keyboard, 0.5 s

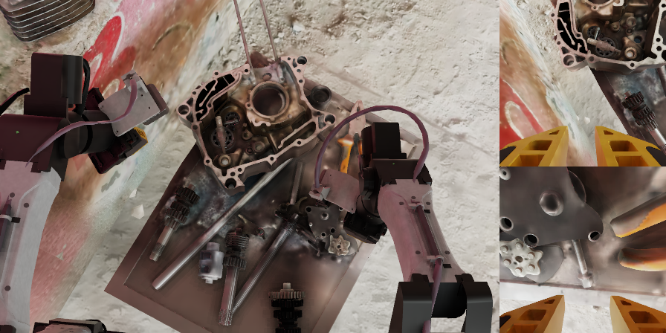R 196 1034 210, 0 100 -1, 44 1 90, 30. L -173 859 311, 40 84 36, 52 11 -85, 17. Camera 1083, 0 96 28, 100 0 0

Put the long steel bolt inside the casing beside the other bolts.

L> a13 r5 s9 i1 q6 l4
